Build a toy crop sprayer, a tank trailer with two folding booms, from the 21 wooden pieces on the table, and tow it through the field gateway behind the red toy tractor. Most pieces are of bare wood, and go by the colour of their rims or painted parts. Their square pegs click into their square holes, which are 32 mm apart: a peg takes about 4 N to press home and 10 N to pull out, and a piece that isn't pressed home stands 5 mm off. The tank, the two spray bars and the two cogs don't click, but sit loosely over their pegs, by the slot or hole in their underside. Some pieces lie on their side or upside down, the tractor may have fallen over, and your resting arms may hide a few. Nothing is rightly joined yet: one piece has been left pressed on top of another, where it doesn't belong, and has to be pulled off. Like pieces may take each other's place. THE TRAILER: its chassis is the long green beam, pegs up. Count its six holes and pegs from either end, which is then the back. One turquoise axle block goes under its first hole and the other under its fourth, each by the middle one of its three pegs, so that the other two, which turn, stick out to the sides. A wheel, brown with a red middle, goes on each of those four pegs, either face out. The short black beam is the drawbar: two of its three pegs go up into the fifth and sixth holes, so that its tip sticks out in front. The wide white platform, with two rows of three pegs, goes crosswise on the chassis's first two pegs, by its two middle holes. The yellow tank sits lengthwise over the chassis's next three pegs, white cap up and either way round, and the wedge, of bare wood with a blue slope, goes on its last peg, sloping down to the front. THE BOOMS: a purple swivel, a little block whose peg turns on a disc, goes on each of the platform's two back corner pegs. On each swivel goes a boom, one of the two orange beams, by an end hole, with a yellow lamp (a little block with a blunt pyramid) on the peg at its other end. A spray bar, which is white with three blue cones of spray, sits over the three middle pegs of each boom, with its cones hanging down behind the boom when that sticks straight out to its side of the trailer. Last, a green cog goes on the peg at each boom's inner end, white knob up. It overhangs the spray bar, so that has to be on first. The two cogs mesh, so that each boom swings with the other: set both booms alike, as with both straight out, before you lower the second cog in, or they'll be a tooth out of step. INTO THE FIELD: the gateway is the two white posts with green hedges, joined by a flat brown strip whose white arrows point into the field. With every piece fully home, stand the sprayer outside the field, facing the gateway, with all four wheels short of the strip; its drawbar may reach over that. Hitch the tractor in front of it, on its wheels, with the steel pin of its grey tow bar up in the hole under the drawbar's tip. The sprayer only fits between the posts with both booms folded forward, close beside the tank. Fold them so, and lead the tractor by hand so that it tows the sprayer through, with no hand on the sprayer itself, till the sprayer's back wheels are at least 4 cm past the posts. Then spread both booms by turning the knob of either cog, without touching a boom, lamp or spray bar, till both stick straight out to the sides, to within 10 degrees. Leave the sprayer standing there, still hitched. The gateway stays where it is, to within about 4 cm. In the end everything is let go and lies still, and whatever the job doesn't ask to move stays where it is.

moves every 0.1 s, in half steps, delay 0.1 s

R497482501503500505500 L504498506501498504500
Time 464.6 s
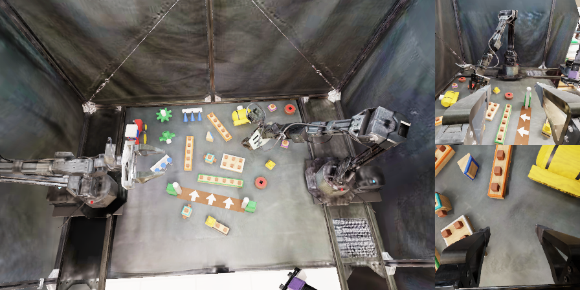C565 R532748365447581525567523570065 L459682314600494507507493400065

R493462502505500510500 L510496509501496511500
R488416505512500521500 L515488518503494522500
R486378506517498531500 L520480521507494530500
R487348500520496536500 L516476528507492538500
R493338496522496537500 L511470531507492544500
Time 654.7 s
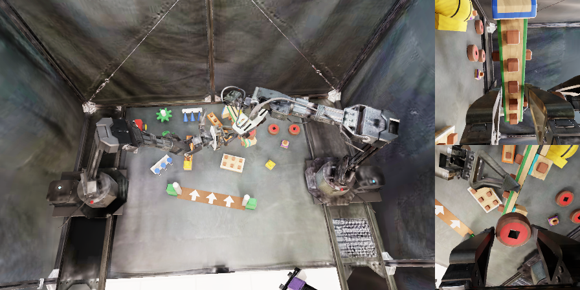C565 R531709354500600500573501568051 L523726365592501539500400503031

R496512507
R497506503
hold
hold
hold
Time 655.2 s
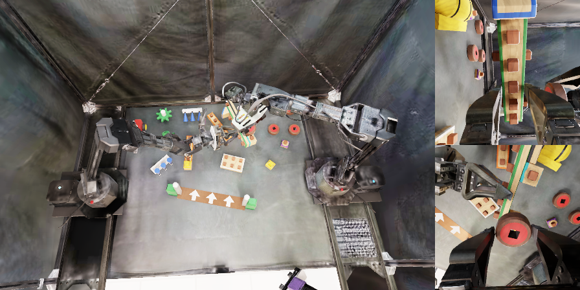C565 R531710357499600500575501566051 L523726365592501539500400503031

R496502513
R492500525
R485500546
R481496565
R478496575
R479496577
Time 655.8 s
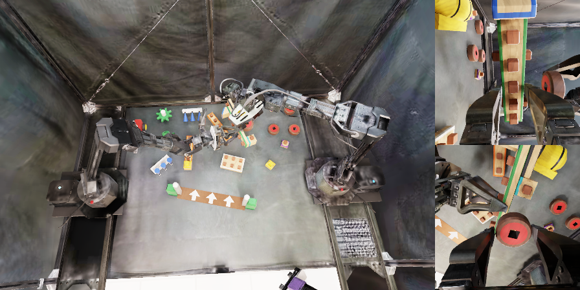C565 R529712364500600500575500566051 L523726365592501539500400503031

R480502567
R485506558
R489510534
R494510517
R498510508
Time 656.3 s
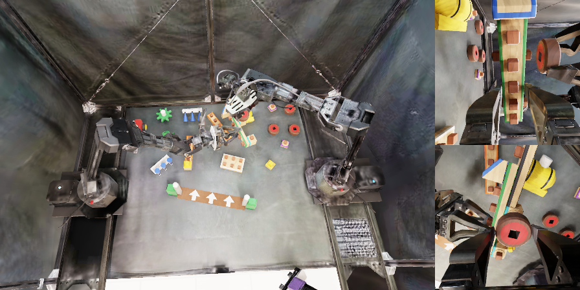C565 R526715375500600500576500565051 L523726365592501539500400503031

R499514502
R501508503
hold
R501496503
R501494503
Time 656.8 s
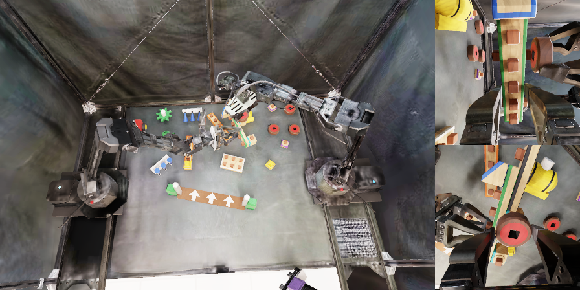C565 R525718375499600500576501565051 L523726365592501539499400503031

R501496503
R501496503
R501496503
R501496503
R500496500
R499496502
R498494499
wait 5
R500496500
hold
hold
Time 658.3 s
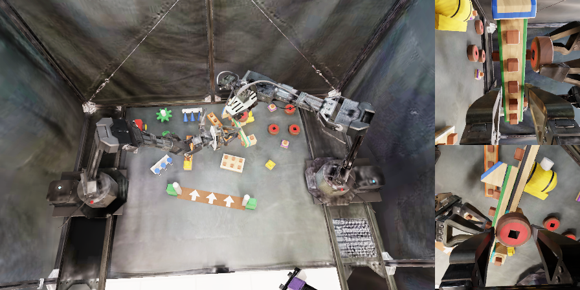C565 R526717375499600500575501566051 L523726365592501539499400503031

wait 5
R503502499
R507506498
R507506498
R505506497
R503504499
R503504499
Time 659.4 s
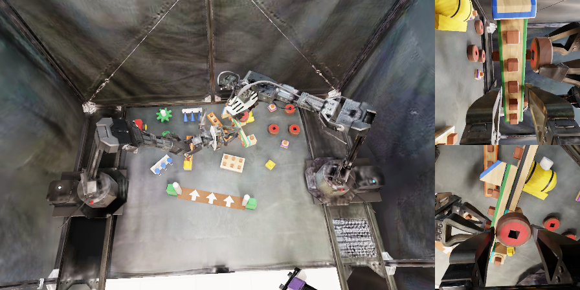C565 R526717375498600500576501566051 L523726365592501539499400503031

R503504499
R501506498
R501504498
hold
R500504500
R499504502
R499504502
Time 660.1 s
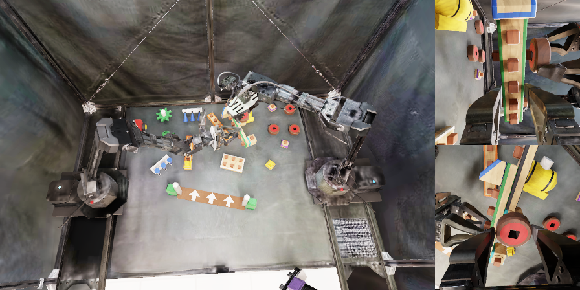C565 R526718375498600500575501566051 L523726365592501539499400503031

R499506502
R498504499
R497508497
R497510497
R498514499
R500514500
R500510500
R498508499
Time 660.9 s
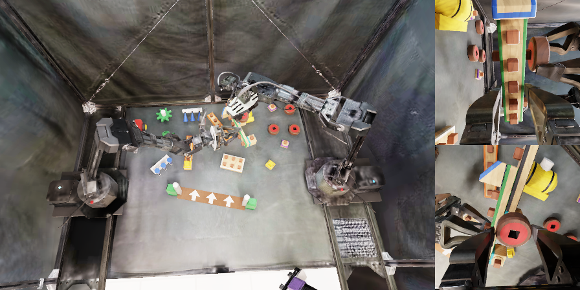C565 R526719375498600501575501566051 L523726365592501539500400503031

R498508499
R501510498
R501510498
R501508498
R501508498
R501508498
R500506500
R500504500
R500504500
L501494498
hold
L497496501
L501496498
L497496501
L499494502
L500494500
L500494500
L501494496
hold
L499496502
L499494504
L499496502
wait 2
L503494499
hold
L499496502
L500496500
hold
R500488500 L502496501
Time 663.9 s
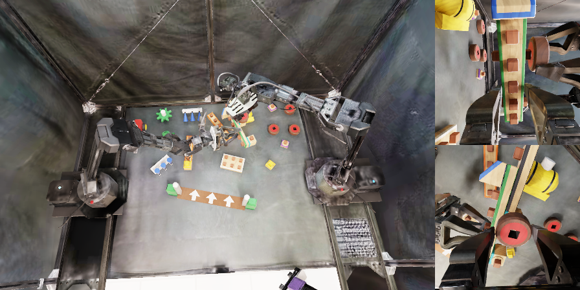C565 R526719375498600500576501566051 L523726365592501539500400503031

R502478501 L502496501
R505468485499500502490 L502496501
R506462468
R508458448
R511458432500498506490 L500508500
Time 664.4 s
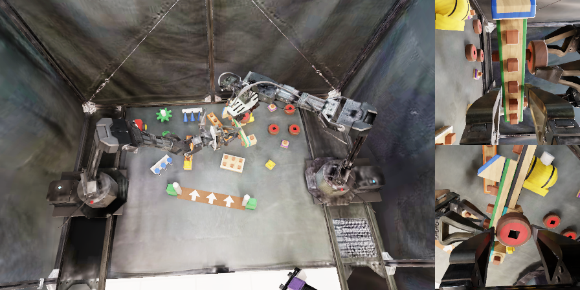C565 R528717373500600499576501565051 L523724365592499539498400502031

R509460425501498509490 L497514501
R513462428501500509490 L498516499
R510466444502500507490 L498516499
R505472458502500507490 L499514497
R502478475 L498512499
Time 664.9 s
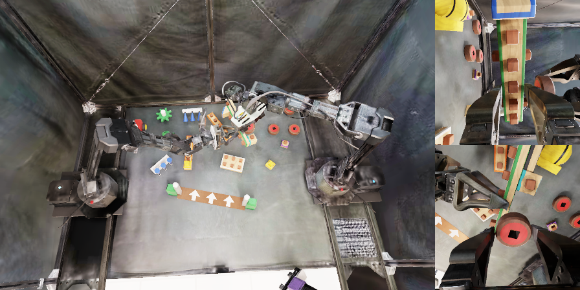C565 R531713359499600498576502565051 L523724365592499539498400502031

R500480487 L499512497
R500482494 L498512499
R496482494 L499510497
R495482496 L498510499
R497486495 L500506500
